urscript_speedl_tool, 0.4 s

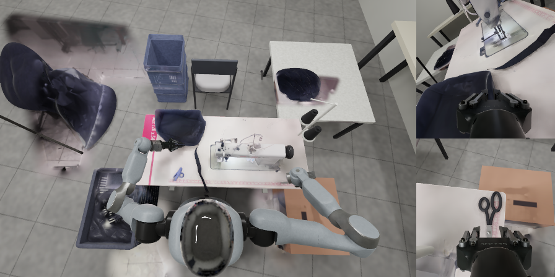R 603 1281 189, 38 92 5, 10 1 -99, 45. L -146 1302 446, 81 54 22, -9 49 -86, 13. Camera 1337, 2 94 35, 100 -2 0

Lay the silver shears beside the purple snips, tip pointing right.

speedl(in_tool([0.001, 0.003, 0.030, -0.02, -0.02, 0.02]), a=5) # right
rq_move(142) # right
speedl(in_tool([0.000, 0.000, 0.000, 0.00, 0.00, 0.00]), a=5) # left
rq_move(255) # left
